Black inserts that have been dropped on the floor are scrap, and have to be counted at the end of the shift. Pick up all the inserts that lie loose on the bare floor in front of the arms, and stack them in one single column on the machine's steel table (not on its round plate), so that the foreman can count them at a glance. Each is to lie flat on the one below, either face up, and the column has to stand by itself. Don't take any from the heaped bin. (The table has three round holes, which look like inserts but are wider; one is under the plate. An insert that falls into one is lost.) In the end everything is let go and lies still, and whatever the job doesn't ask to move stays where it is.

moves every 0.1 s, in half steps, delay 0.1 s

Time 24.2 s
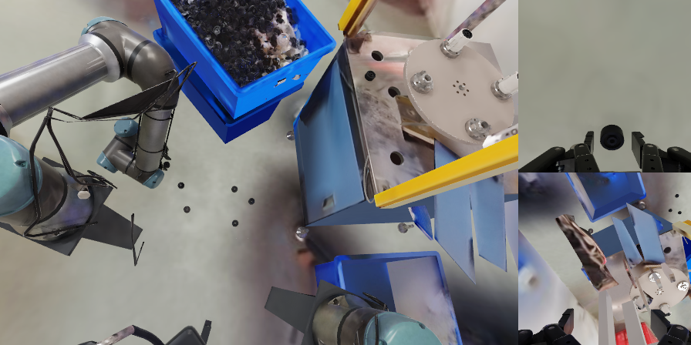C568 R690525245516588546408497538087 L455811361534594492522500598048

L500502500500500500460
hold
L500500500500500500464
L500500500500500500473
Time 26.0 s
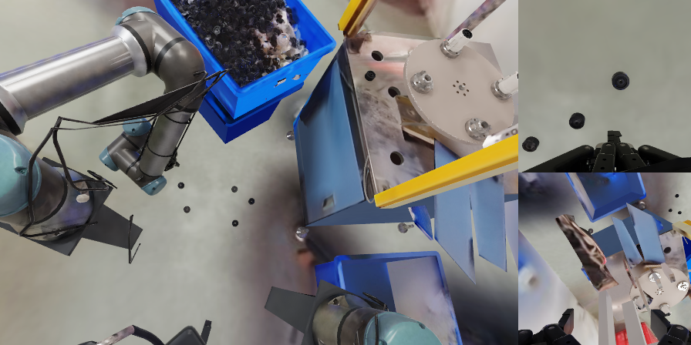C568 R690525245516588546408497538087 L467792354534594493522500598000

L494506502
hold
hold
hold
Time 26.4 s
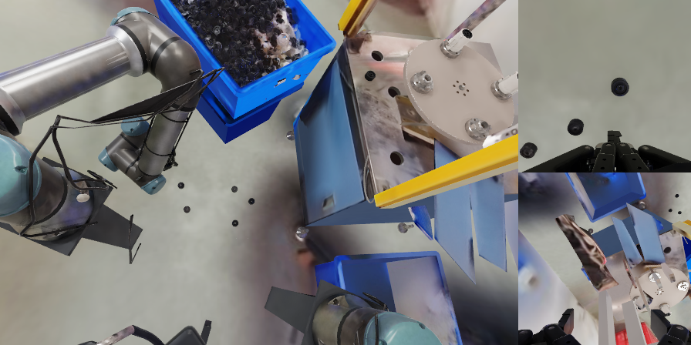C568 R690525245516588546408497538087 L466793355534594493522500598000

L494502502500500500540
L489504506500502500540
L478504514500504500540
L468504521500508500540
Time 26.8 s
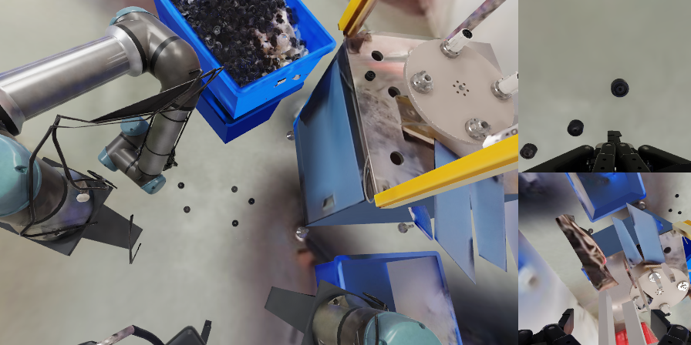C568 R690525245516588546408497538087 L465793355534594492522500598012

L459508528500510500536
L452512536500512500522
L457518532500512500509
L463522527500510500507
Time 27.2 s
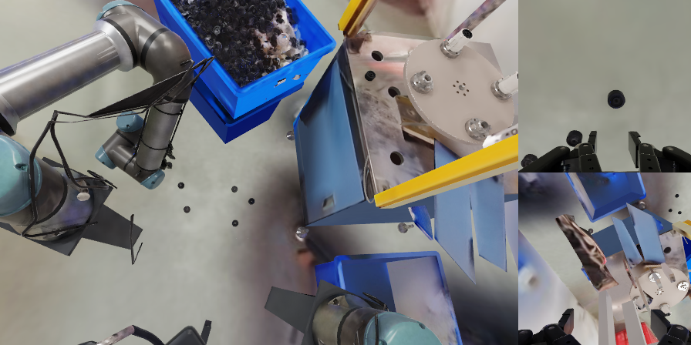C568 R690525245516588546408497538087 L460795358533594491526500597046

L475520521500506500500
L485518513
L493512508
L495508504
